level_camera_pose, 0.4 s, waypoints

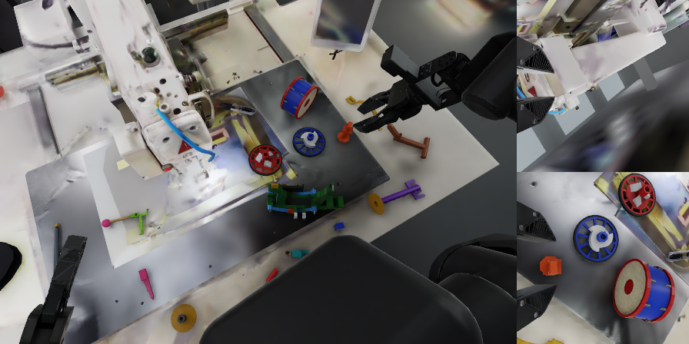R 274 638 434, -47 87 17, 35 0 94, 51. L -322 509 82, 17 -13 98, 43 -88 -20, 29. Camera 757, 0 92 39, 100 0 0
R569660359453587517535500594051 L419627270517487598543412480029

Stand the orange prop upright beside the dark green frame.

R570664359453587517536501593052 L419627270517487598543412480030
